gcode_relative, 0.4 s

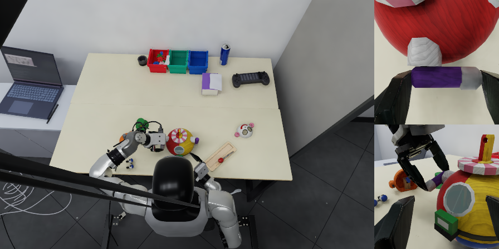R 202 -17 133, 70 71 8, 71 -70 0, 64. L 294 99 103, 22 -53 -82, -96 0 -26, 59. Camera -110 -47 1058, 47 3 -88, 2 -100 -2

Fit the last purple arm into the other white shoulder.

T1 G91 G1 X0.0 Y0.0 Z0.0 A0.0 B0.0 C0.0 S63.9
T2 G91 G1 X0.3 Y-0.1 Z-5.0 A-0.2 B-13.9 C0.3 S18.1
